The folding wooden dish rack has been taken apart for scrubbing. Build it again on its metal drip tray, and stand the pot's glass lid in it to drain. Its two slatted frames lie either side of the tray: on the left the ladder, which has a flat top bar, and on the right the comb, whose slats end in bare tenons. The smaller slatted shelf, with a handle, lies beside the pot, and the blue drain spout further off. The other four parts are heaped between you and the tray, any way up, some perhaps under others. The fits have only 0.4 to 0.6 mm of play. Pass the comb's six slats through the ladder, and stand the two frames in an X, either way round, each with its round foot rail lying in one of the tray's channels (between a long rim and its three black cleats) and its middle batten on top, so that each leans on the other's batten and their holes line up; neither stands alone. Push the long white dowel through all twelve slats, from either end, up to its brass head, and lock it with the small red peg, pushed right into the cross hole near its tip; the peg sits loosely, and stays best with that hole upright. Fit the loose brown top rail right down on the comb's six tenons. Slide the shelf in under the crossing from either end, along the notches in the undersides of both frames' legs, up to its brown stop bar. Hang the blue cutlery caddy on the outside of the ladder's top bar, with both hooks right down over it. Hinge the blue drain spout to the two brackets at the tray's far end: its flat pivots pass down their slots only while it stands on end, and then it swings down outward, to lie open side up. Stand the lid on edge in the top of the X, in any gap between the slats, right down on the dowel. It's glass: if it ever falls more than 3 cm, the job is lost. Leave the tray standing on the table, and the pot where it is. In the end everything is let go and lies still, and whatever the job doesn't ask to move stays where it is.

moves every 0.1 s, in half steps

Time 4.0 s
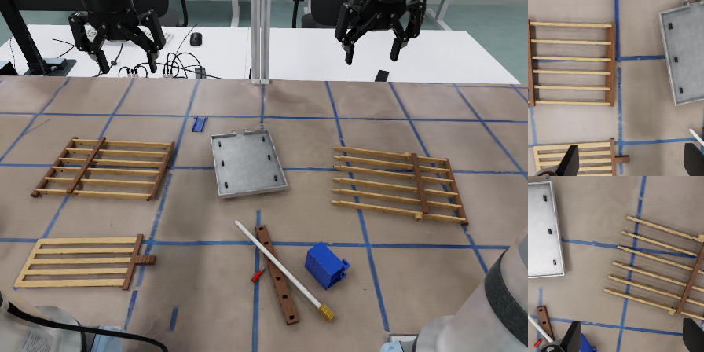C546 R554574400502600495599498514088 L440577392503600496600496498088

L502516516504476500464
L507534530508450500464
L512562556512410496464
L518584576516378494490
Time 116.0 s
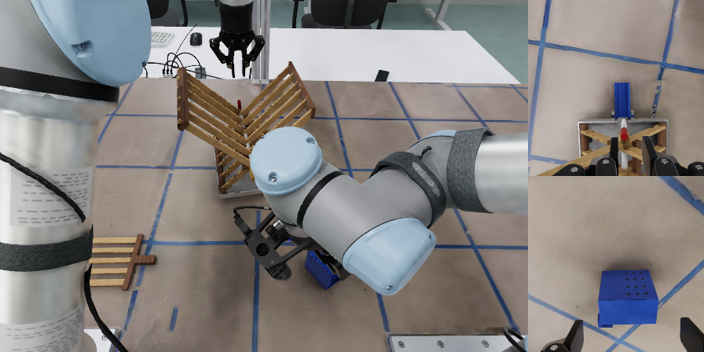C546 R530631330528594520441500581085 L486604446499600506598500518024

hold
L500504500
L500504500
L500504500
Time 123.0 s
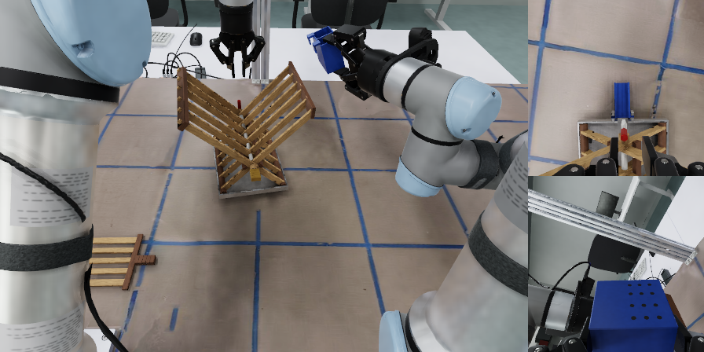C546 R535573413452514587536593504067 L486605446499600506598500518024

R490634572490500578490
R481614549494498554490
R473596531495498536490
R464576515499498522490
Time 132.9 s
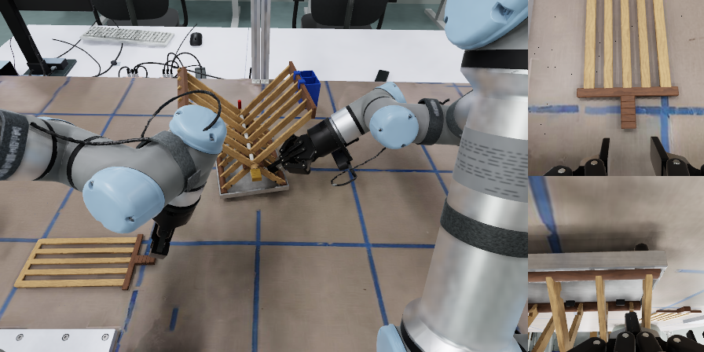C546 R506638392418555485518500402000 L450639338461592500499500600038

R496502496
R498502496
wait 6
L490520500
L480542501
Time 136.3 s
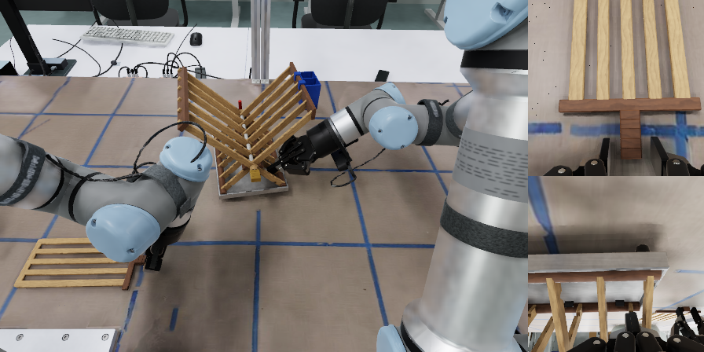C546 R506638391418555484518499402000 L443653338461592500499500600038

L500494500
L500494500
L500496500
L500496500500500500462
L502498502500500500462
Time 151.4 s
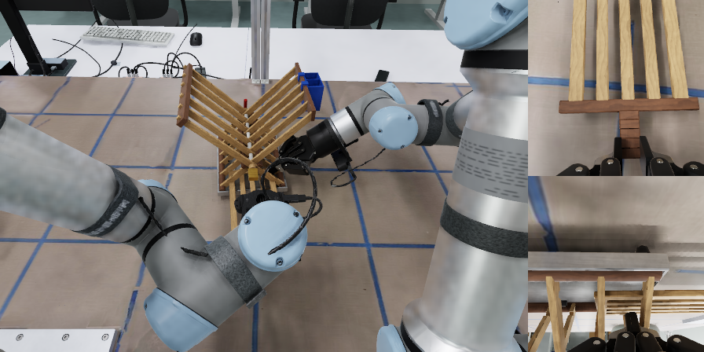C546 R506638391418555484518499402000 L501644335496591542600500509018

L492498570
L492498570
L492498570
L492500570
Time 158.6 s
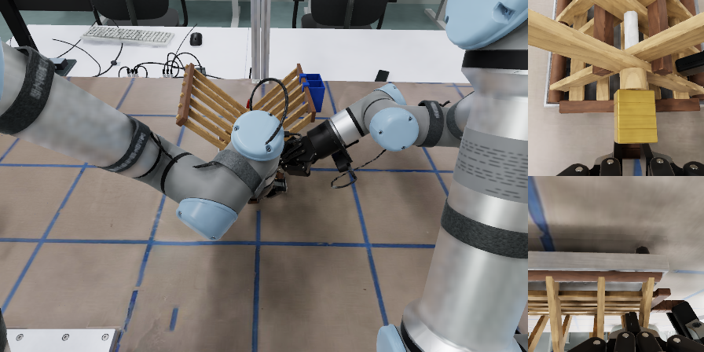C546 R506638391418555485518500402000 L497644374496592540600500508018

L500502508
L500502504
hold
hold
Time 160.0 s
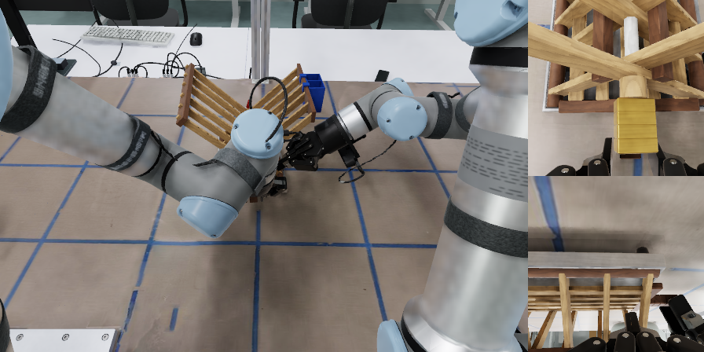C546 R512635392418555484518499402000 L497644374497592540600500508034

R632410496 L497478472
R646402488 L495460450
R644404484 L488434432500500500540
R638408482 L484414422500502502540
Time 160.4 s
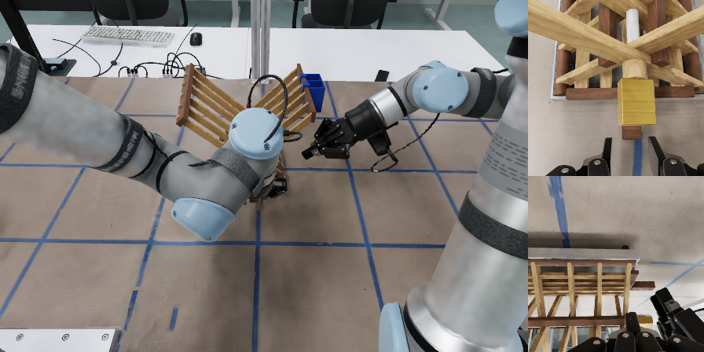C546 R528625391418555484518499402000 L497640370497592540600500508034

R614422483 L470384443496504504540
R590438487 L461358465494508506540
R560456492 L448334495492510508530
R538472497 L441316522490514510516
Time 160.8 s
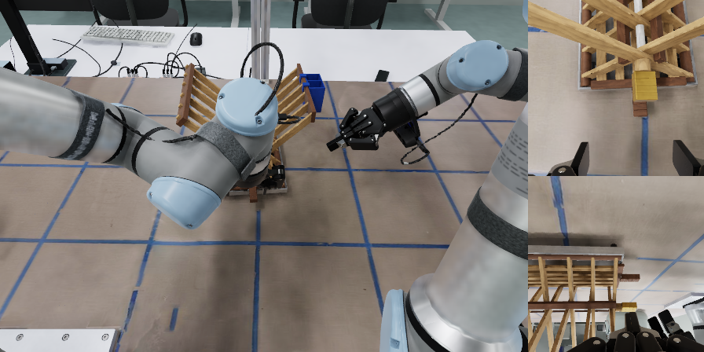C546 R540617389418555484518499402000 L493624365496592538600503505074

R520484499 L435306536490514512500
R512490502 L431300546490516512500
R506494502 L429296550488516512500
R504494502 L427294552488516512500
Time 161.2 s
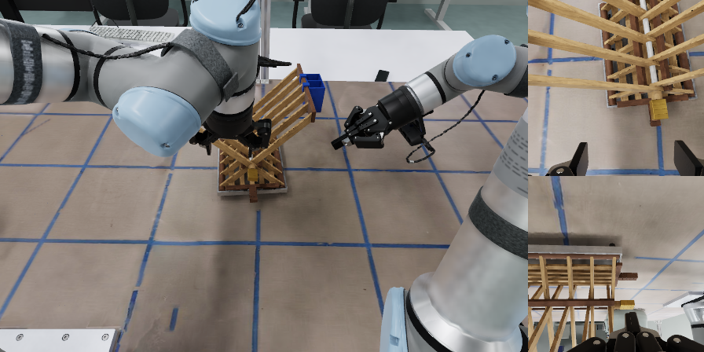C546 R541616389418555484518499402000 L485601370493594534600508499075

R502496502 L427294552488516512500
L427294552488516512500
L421302550488518512500
L413312550486520512500
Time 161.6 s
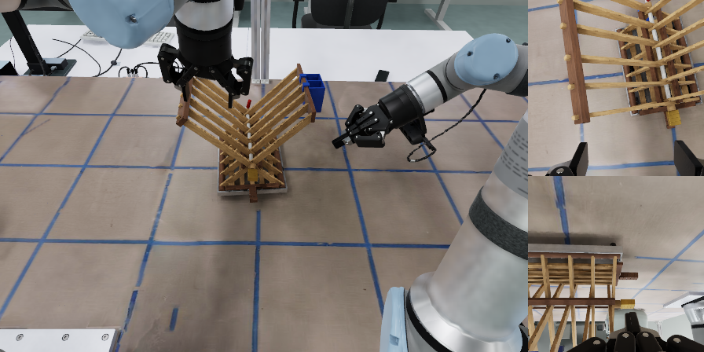C546 R542615389418555484518499402000 L476577376490595530599513491075

L395334549484522510500
L379354547482526509500
L355386544480530507500
L335412543478536505500
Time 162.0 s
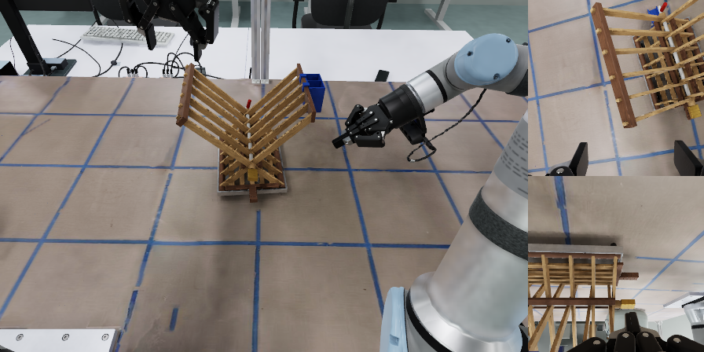C546 R542615389418555485518500402000 L463560382489596524597516480075

L315436539476540503500
L301454538474542503500
L293466538472544501500
L287472536472544501500
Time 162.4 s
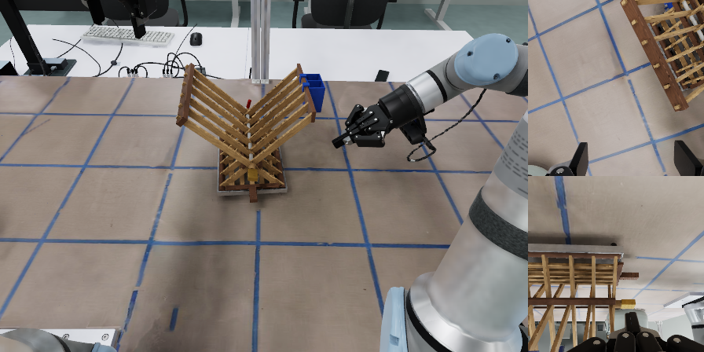C546 R542615390418555485518500402000 L440553387491598515591514462075

L285476536470546499500
L285478536470546499500
L285482526472546497500
L286484518476546497500
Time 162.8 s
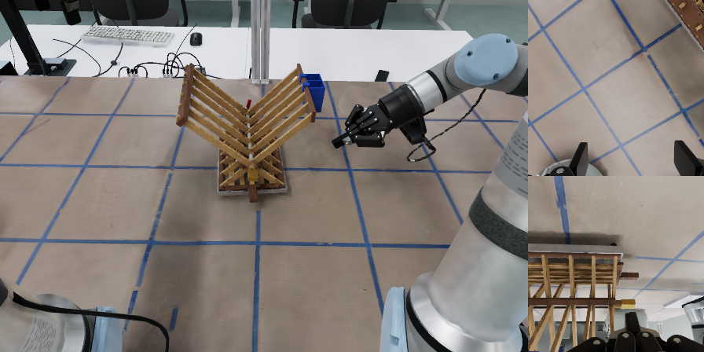C546 R542615390418555485518500402000 L418551391493600506584509446075

L290492498480546493500
L291496482484546488500
L297504456490546484500
L300508438493546480500
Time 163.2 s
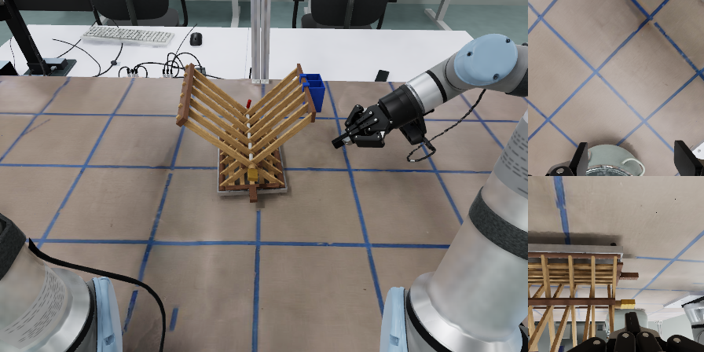C546 R542615389418555484518499402000 L392550391497600498572501431075

L304514420495546476500
L305516407499546474500
L307518399499546472500
L309518395501546470500
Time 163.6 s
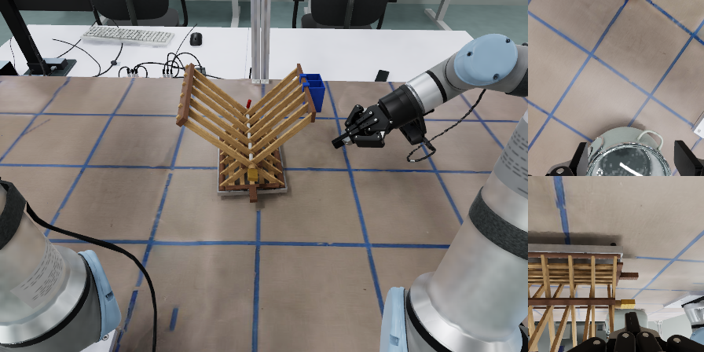C546 R542615389418555484518499402000 L369552382506600496557493418075

L313524393503546470500
L317530395503546470500
L329548395505542472500
L341564392507540474500
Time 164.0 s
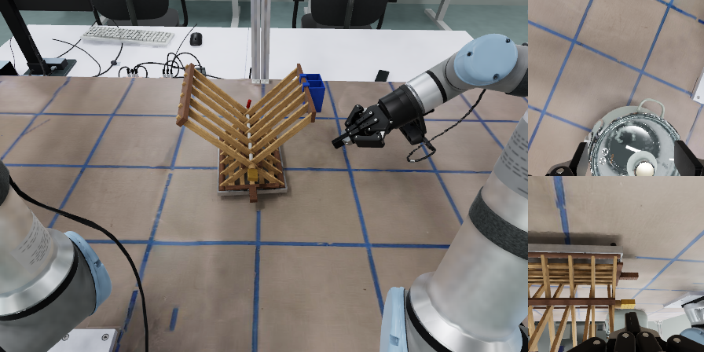C546 R542615389418555484518499402000 L344556368518598494537488408075

L361590392511536478500
L377612391515534478500
L395636391519532479500
L407654391521530481500
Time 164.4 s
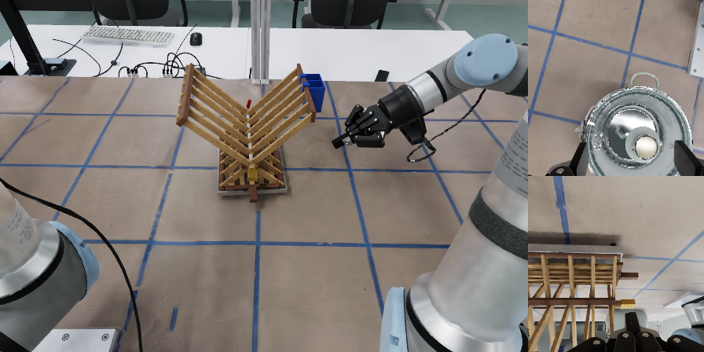C546 R542615389418555484518499402000 L329568355527596496522490403075

L419658396522526483500
L427658400522524485500
L442634418518520487500
L454608431514516490500
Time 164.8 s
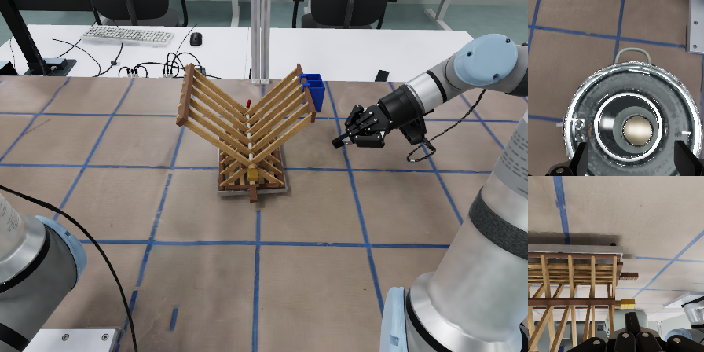C546 R542615389418555484518499402000 L320584345532595501512497401075

L471574455510510494500
L481544471506506496500
L490524484
L494512492
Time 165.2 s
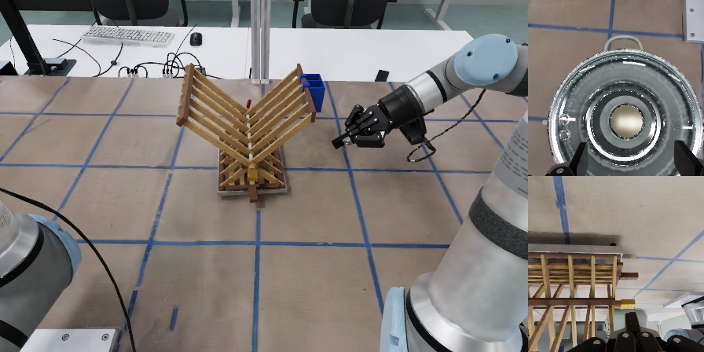C546 R542615389418555484518499402000 L317593339535594503508500400075

L498506496
L498504498
hold
hold
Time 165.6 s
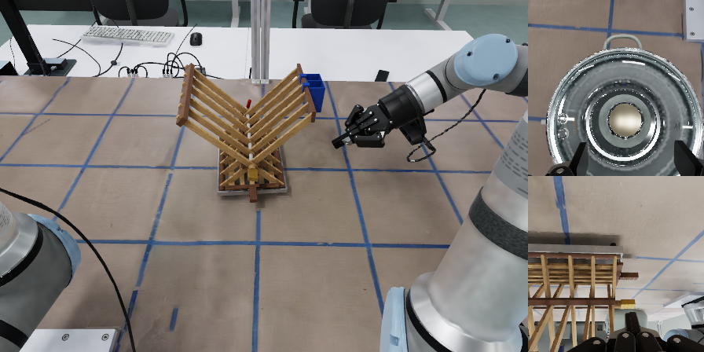C546 R542615389418555484518499402000 L317594339535594503508501400075

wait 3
L512524502500500500495
L522548503500500500495
L530566505500500500495
L534576505
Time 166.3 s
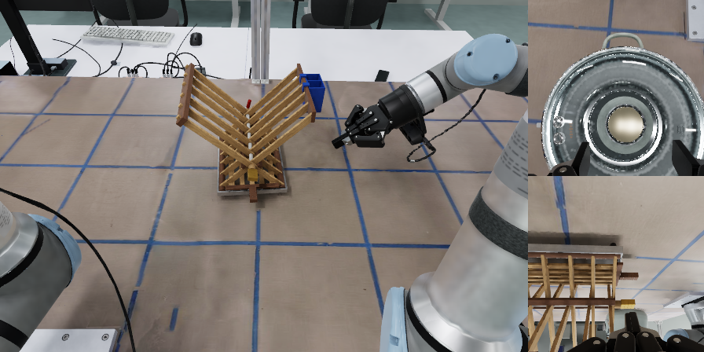C546 R542615389418555484518499402000 L318598339536593503508501400071

L532570505
L528562505
L524552503
L520546503
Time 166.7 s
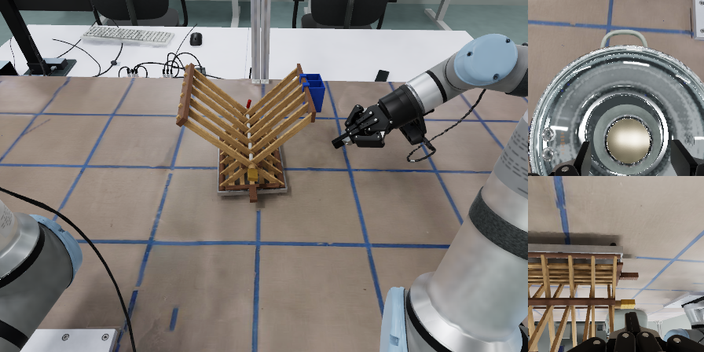C546 R542615389418555484518499402000 L322606339536593503508501400070

L514532502
L510520502
L506510502
L504504502
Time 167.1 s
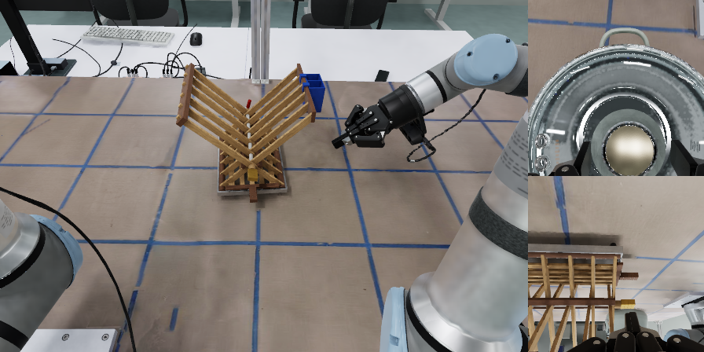C546 R542615389418555484518499402000 L323610340536593503508501400070

L502500502500500500460
L500498500500500500460
L500498500500500500460
hold
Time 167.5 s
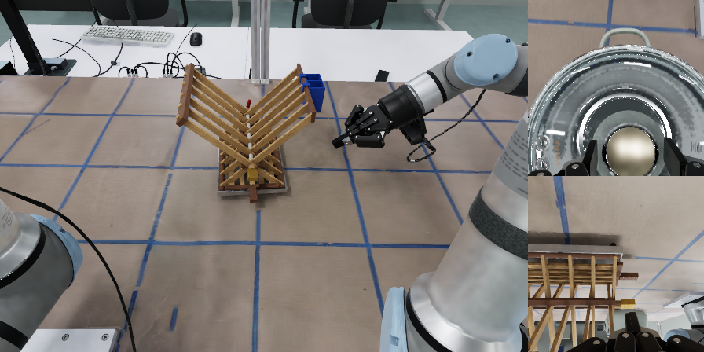C546 R542615389418555484518499402000 L323610340535593503508501400054

L498498500500500500460
L498498498500500500460
L498498500500500500460
L498498500500500500460
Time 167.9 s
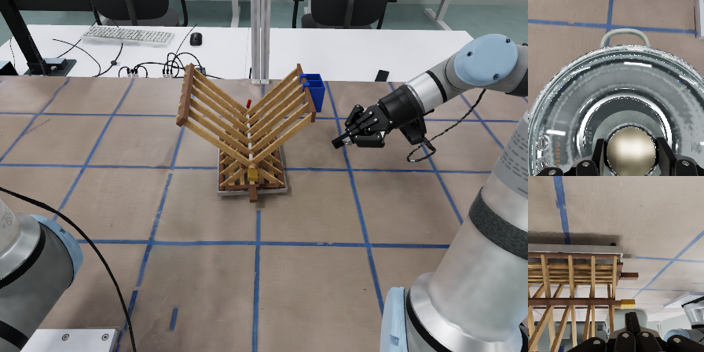C546 R542615389418555484518499402000 L323610340536593503508501400048

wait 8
L500474500
L500448500
L500420502
L502398504500500502490
L502384514500502506490
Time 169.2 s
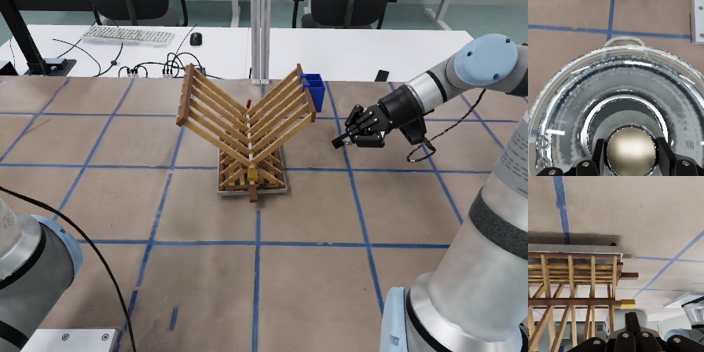C546 R542615389418555484518499402000 L323604340536593503508501400048

L505374524500504508490
L507354550498508516490
L510336572499512522490
L513322592499514528490
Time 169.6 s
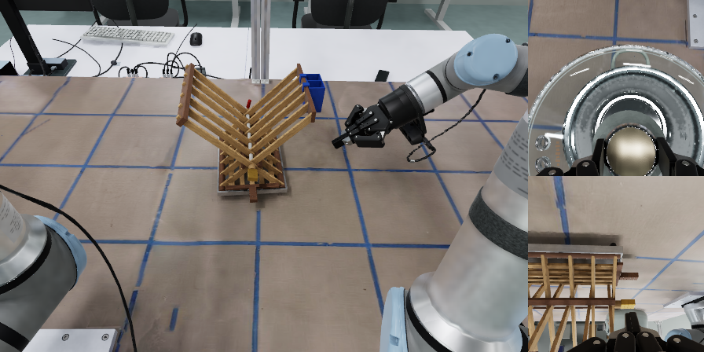C546 R542615389418555484518499402000 L323586345530595502505501400048

L513312606499516532490
L519314614501516534490
L525318619503516536490
L544338625507516536490
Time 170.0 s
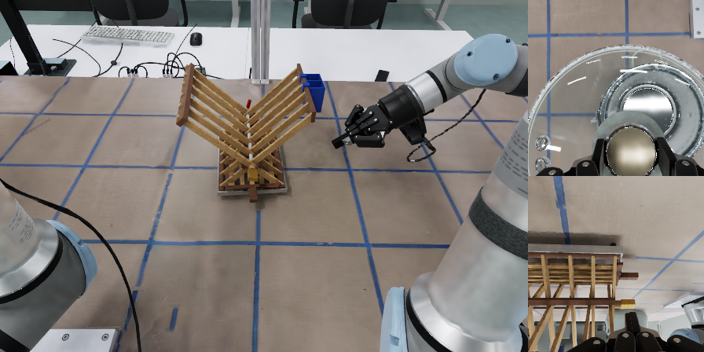C546 R542615389418555484518499402000 L325564358517599501498501400048

L558356630511516538490
L584388638517516538490
L604412643523516537490
L626436650529516537490
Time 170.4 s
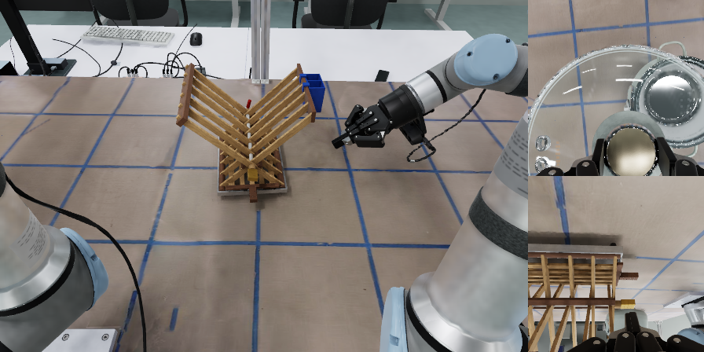C546 R542615389418555484518499402000 L331551372504600505492505400048

L642456654535516537490
L654470656537516537490
L661478658539516537490
L665482657539516537490
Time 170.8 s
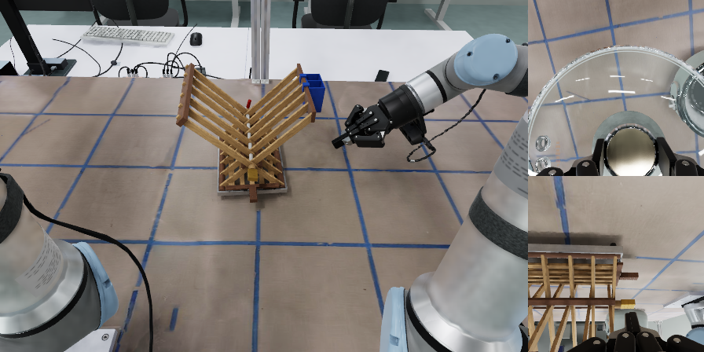C546 R542615389418555484518499402000 L350545393487597521483518403048

L667482657541516537490
L668484651541516535490
L670484645541516533490
L678486623543516527490
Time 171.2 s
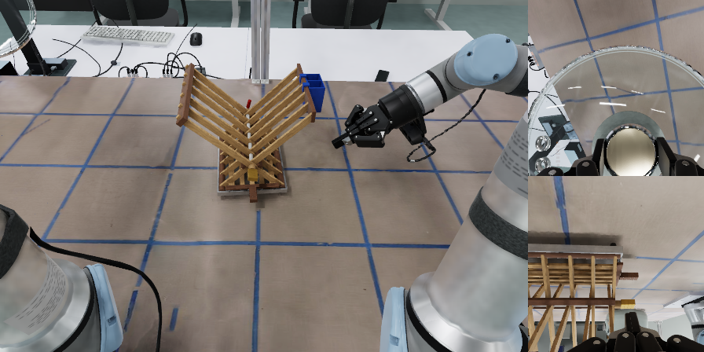C546 R542615389418555484518499402000 L369544412475589537473530409048

L683490603545516521490
L694494569546516513490
L701498540548516505490
L710498506550516497490
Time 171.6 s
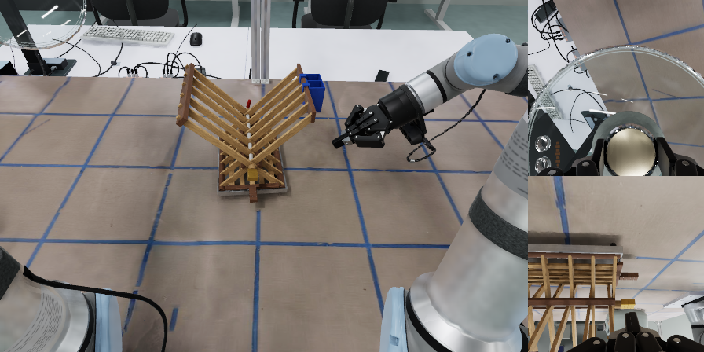C546 R542615389418555484518499402000 L392543422472579555464545418048

L716500480552516489490
L721502462554516484490
L723504452553516480490
L723504448553518480490
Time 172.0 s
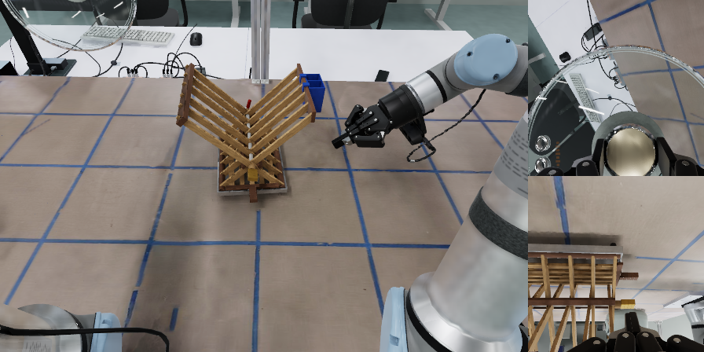C546 R542615389418555484518499402000 L418544420480566572462563432048

L722504444553518480490
L722504444553518480490
L722504442553518478490
L718508438551518477490
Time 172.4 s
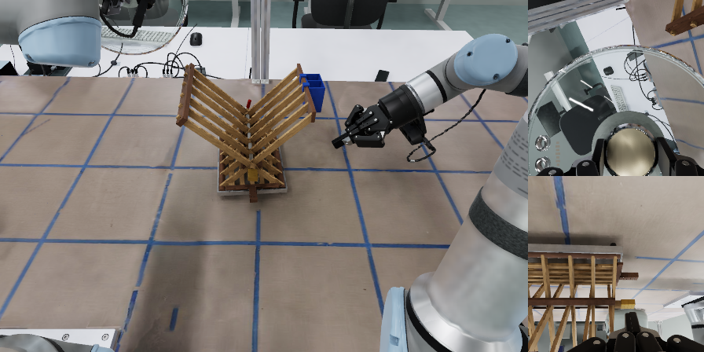C546 R542615389418555484518499402000 L444544414491549586463579451048

L714514432551518477490
L702524420547518473490
L689534409545518471490
L669552389541520467490
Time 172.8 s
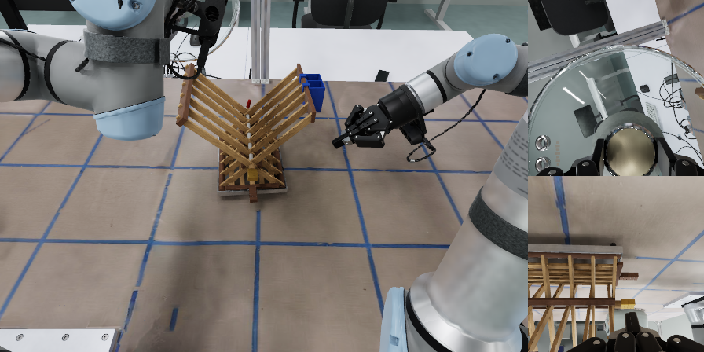C546 R542615389418555484518499402000 L469547405502531595469591471048

L653566376539520463490
L634580360535522459490
L620590349533524457490
L606596353531524457490
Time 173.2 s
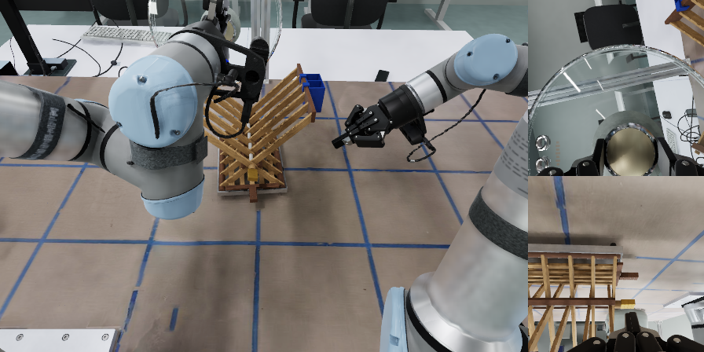C546 R542615389418555484518499402000 L485554392512517598481597486048

L594600361527522459490
L571594400521518467490
L552588434515514476490
L533582479512510484490
